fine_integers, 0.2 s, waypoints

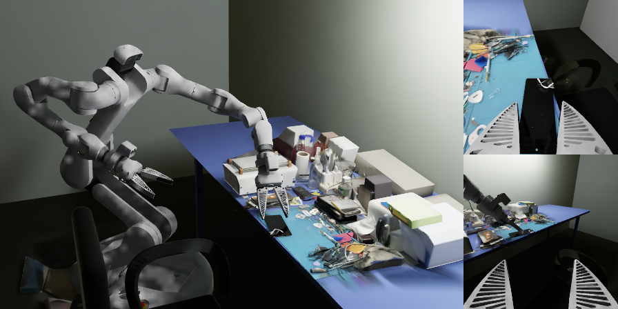R 281 -268 134, 93 -3 -37, -3 -100 0, 119. L 678 -151 39, 34 -57 -75, -86 -51 0, 79. Camera 1066 -1665 841, -32 88 -34, 94 34 0
28128,-26817,13367,25795,-383,17544,11927,67762,-15142,3907,23008,-13002,8754,7925

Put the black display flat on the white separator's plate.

28128,-26817,13367,25795,-383,17544,11903,68160,-14963,3450,22865,-13181,8711,8021
